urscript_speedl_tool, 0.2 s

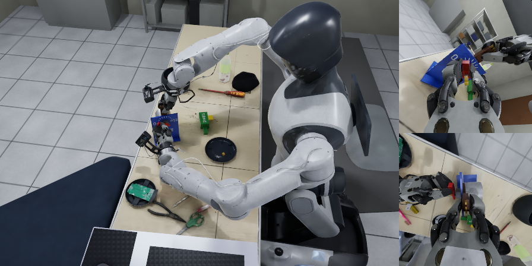R -154 933 932, -39 92 -5, -24 -5 97, 15. L -166 979 879, -27 -4 96, 58 -80 13, 14. Camera 1122, 1 76 65, 100 -1 0

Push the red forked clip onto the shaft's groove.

speedl(in_tool([0.000, 0.000, 0.000, 0.00, 0.00, 0.00]), a=5) # right
rq_move(255) # right
speedl(in_tool([0.006, -0.001, 0.000, 0.02, 0.01, -0.01]), a=5) # left
rq_move(180) # left
